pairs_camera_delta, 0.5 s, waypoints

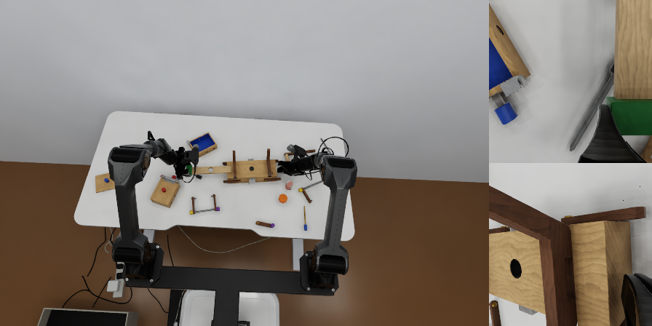R 160 32 1288, -61 14 78, 77 32 55, 0. L -247 31 1251, 24 45 86, 5 88 -47, 44. Camera 1200, 2 -46 -89

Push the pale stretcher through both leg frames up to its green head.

R: position x=-1 y=+1 z=+0 rotation rx=-0.1 ry=+0.2 rz=-0.2 | L: position x=+33 y=-2 z=+2 rotation rx=+0.0 ry=-0.4 rz=-0.5 grip=-44
